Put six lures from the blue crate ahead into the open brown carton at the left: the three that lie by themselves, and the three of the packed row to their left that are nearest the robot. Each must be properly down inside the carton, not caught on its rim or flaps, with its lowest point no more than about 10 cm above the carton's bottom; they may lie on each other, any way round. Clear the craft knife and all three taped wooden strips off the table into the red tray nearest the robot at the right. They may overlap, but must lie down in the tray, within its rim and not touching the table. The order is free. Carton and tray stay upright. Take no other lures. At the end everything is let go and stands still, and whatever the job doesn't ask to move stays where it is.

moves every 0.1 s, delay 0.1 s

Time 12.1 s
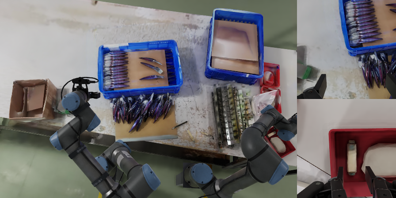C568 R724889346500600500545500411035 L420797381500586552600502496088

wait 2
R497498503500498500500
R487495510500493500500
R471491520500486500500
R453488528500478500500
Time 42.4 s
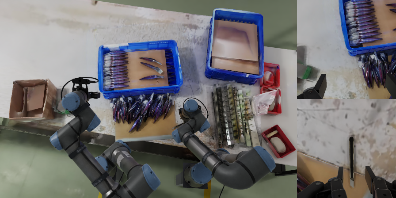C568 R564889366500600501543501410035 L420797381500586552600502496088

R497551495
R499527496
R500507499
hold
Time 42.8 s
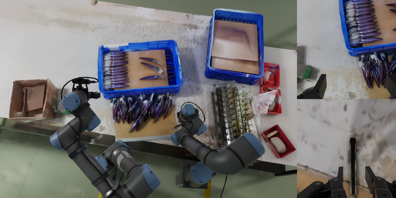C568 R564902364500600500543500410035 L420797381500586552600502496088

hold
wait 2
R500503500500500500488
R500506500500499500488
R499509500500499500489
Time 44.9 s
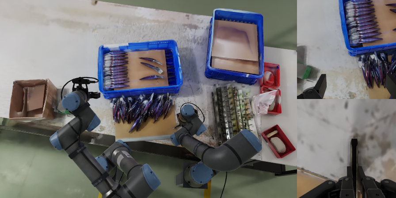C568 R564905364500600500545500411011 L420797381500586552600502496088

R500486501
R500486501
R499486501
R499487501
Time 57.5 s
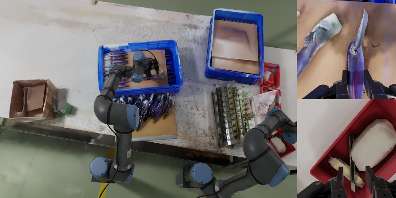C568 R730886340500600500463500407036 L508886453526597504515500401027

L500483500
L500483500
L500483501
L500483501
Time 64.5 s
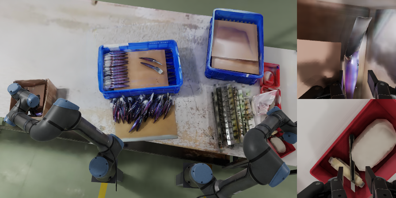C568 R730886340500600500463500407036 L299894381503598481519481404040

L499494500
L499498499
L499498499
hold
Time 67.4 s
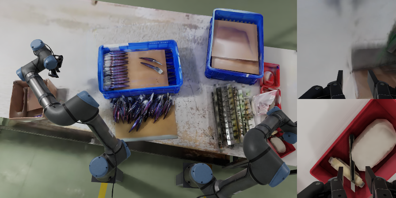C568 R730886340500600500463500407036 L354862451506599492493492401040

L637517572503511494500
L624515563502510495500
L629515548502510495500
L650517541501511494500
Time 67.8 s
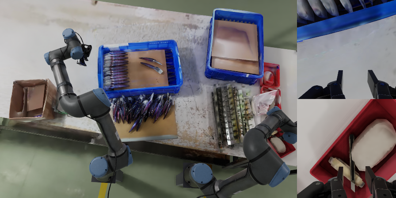C568 R730886340500600500463500407036 L392866472511599494482496402040

L634515535501510495500
L631514520500509495500
L641515509500510495500
L626514508500509495500
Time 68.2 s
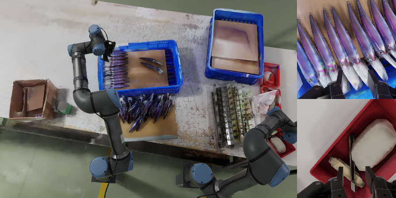C568 R730886340500600500463500407036 L439870482516599493470498405040

L611513497499508496500
L611512490499508496500
L636515482498510495500
L600512481498507496500
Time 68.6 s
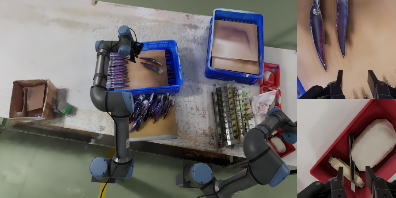C568 R730886340500600500463500407036 L486875482521597491459500409040

L561508486498505498500
L527504493
L507502498
L501502500
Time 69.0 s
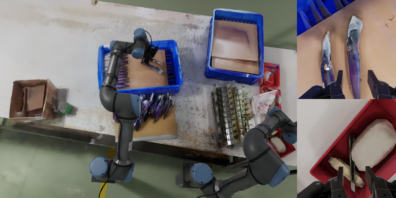C568 R730886340500600500463500407036 L507877478523597488454500411040

L500502500
L500502500
L500502499
L500502499
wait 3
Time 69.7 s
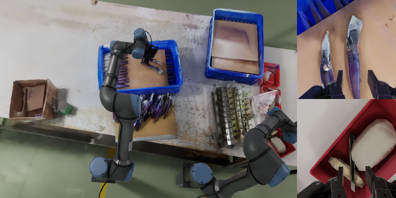C568 R730886340500600500463500407036 L507877478523597488454499411040

L501506500500498500500
L502511499
L503515498500497500500
L503514498501497500500
L503514498500496500500
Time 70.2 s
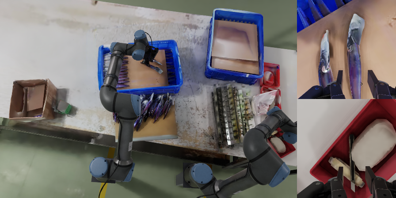C568 R730886340500600500463500407036 L507882477523597488456499410040

L503512498500497499500
L504512498500497499500
L503515497500497500500
L502510498
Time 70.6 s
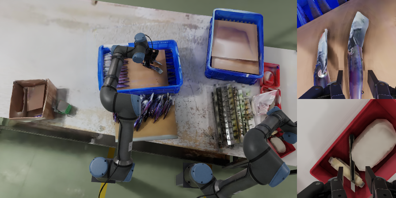C568 R730886340500600500463500407036 L509888477524596489461500408040

L501505499
L500501500500500500461
L500499500500500500461
L500499500500500500463
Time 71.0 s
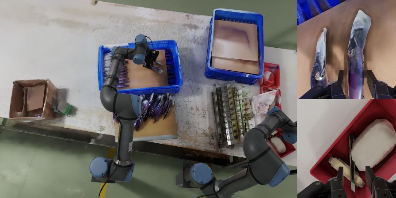C568 R730886340500600500463500407036 L509889476524597490461500408031

L500499500500500500476
L500499500500500500476
L500499500500500500476
L500496500
L500492500
L500487500
L500483501
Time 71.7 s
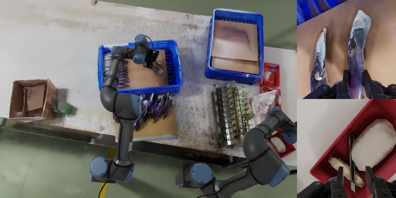C568 R730886340500600500463500407036 L509888476524597489461499408024

L500482501
L500482500
L500482500
L500482500
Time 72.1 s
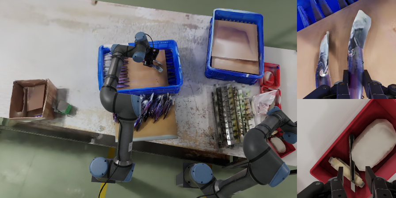C568 R730886340500600500463500407036 L509882476524597489461499408024

L500482501
L500482500
L500482500
L500482500
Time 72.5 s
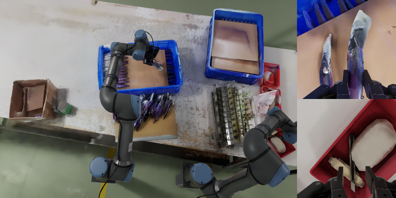C568 R730886340500600500463500407036 L509877476524597489461499408024

L500488500
L500493500
L500498500
hold
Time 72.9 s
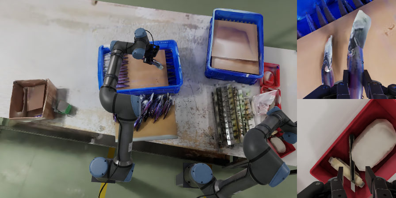C568 R730886340500600500463500407036 L509873476524597489461499408024

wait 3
L492498502
L467496509501498501490
L431494516502495503490
L392492521502492504490
L360489519502490506490
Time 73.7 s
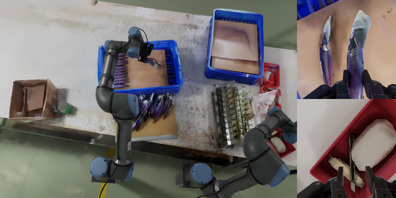C568 R730886340500600500463500407036 L493872480522597492465500406024

L332487511502488507490
L386492503501492505490
L376491492500491505490
L351488478500489506490
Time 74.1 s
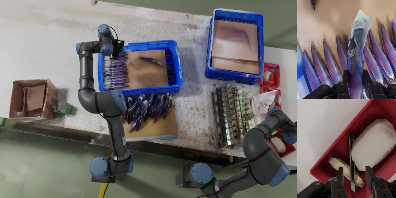C568 R730886340500600500463500407036 L444868483516599496476500403024

L366490478500490505490
L367489464499490505490
L352488445498489506490
L368490449498490506490
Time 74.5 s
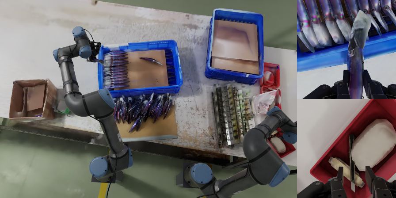C568 R730886340500600500463500407036 L384863469509600496492497400024

L379490437498490506490
L373489418496489506490
L387490425496490505490
L405490422496491504490
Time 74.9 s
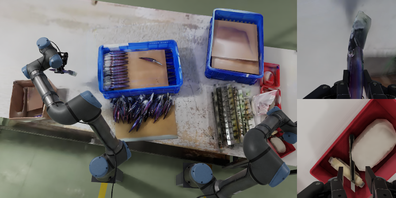C568 R730886340500600500463500407036 L339859441502600493506493400024

L408490409496490503490
L419492419497491503490
L436492424496492502490
L443493422496492502490
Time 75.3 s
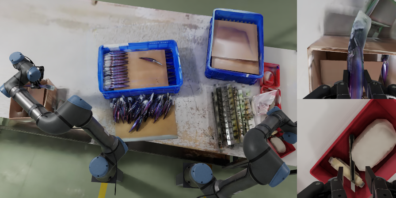C568 R730886340500600500463500407036 L315856417500599489515490402024

L433491400495490502490
L456494424496493502490
L474496453497496501490
L490499480
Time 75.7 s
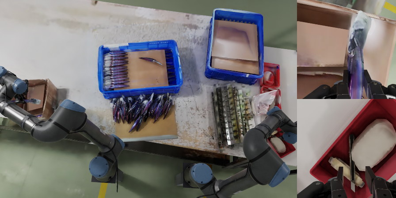C568 R730886340500600500463500407036 L297853388499599484525485404024

L498500495
hold
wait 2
L499513500
L499542501
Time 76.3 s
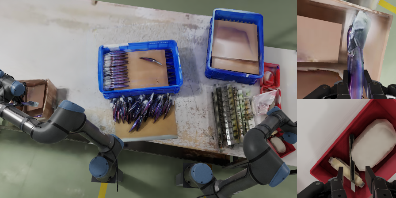C568 R730886340500600500463500407036 L295854385499599483526484405024

L502578500
L508600497
L513595493
L513568493
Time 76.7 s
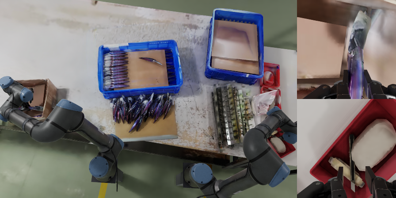C568 R730886340500600500463500407036 L296880384498599483526484405024

L507533496
L502510499
L500503500
hold
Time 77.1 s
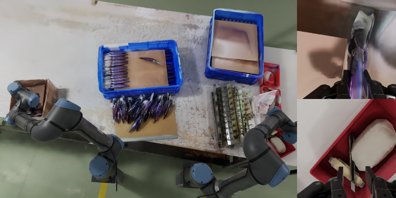C568 R730886340500600500463500407036 L299892383499599483526484405024

hold
hold
hold
L500499500500500500514
L500498500500500500513
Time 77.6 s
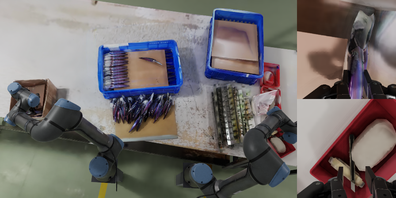C568 R730886340500600500463500407036 L299892383499599483526484405024

L500493501500500500513
L499488501501500500505
L499489501
L499494500
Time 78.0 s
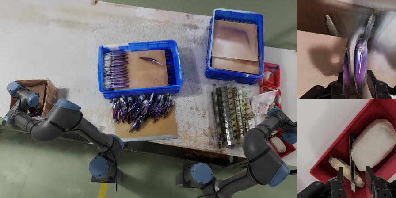C568 R730886340500600500463500407036 L299890383499599484526484405037

L499498500
L500498500
hold
hold
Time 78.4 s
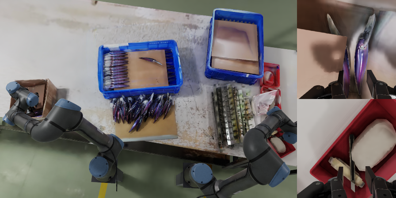C568 R730886340500600500463500407036 L298889383499599484526485405037

hold
hold
L498490501
L493464503
L488432506
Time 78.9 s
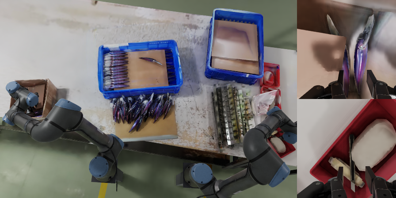C568 R730886340500600500463500407036 L298885383499599484526485405037

L488411505
L493412503
L498435500
L500468500
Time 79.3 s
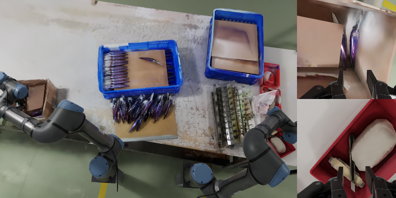C568 R730886340500600500463500407036 L295858385499599484526485405037

L500492500
L499500500
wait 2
L502501507
L511502529501503500500
L527505561503506499500
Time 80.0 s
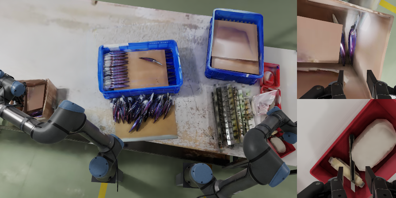C568 R730886340500600500463500407036 L296853386499599484525485404037

L548509593505510498500
L570513616506512497500
L595515633507514497500
L569511589505509497500
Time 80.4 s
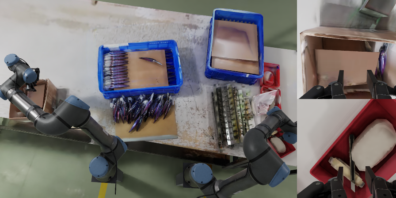C568 R730886340500600500463500407036 L314856420499600491513491401037

L587512591505510496500
L618516602506512495500
L606514590505511496500
L621515581504512495500
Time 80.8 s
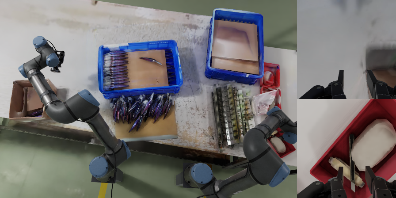C568 R730886340500600500463500407036 L356862463504600499496499400037

L650517580504514493500
L636516569503512494500
L641517551502511493500
L662518542502513492500
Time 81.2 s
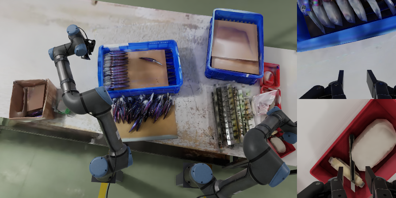C568 R730886340500600500463500407036 L396866484510599502484503401037

L645515536502512493500
L636515518501511494500
L644516507500511494500
L629514505500510494500
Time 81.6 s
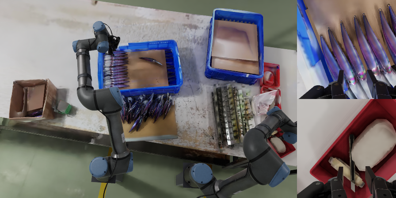C568 R730886340500600500463500407036 L448871496519598502470507405037

L609513495499508495500
L601512489499507495500
L617513484499509495500
L571509487499506497500
